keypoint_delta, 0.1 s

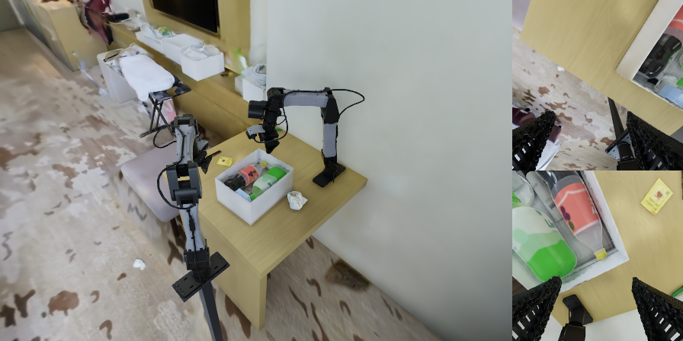R 43 832 1083, -12 99 -2, -30 -2 95, 93. L -255 820 911, -2 99 15, 96 6 -27, 93. Camera 1040, 0 67 74, 100 0 0

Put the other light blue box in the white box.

R518489513499500497503500508 L500500500504501499496500501
